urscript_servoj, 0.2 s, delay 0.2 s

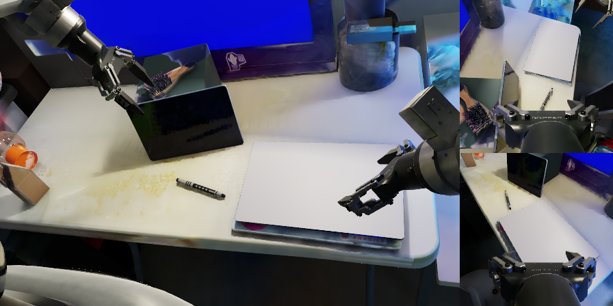R joints -78 -11 31 129 75 -32 -20, 384 -187 143, 38 55 -75, 82 -57 0, 100. L joints 105 50 -54 -83 -78 22 68, 498 207 243, -1 -45 -89, -96 -23 13, 100. Camera -9 -215 690, 60 35 -72, 23 -94 -27
servoj([-1.3633, -0.1879, 0.5370, 2.2457, 1.3162, -0.5511, -0.3447]) # right
rq_move(5) # right
servoj([1.8377, 0.8743, -0.9340, -1.4463, -1.3582, 0.3783, 1.1944]) # left
rq_move(3) # left

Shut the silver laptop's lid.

halt
